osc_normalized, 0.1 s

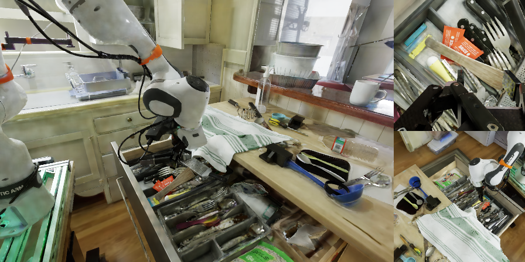R 475 -24 -23, -7 33 -94, 62 75 22, 53. Camera 273 -598 417, 40 80 -45, 90 -43 4

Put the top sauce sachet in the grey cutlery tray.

[-0.034, 0.022, -0.032, 0.008, 0.011, -0.019, -0.19]
